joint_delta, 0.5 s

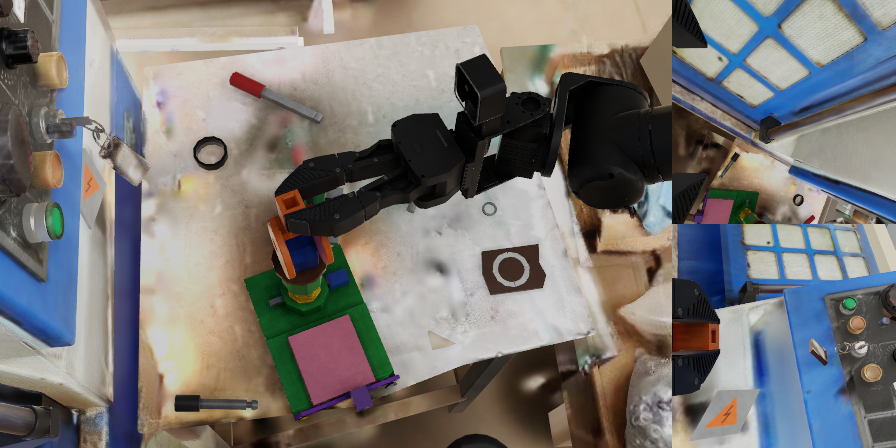R joints -78 -87 115 -116 -82 -32 38, 424 -160 277, 39 92 2, 91 -38 -19, 24. L joints 136 39 -172 -118 -164 69 48, 265 234 528, 54 -9 -84, -16 -99 0, 108. Camera 169 35 1039, 26 -26 -93, -71 -71 0

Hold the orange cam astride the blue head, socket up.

R513509513505502483487476 L500500500500500500500501
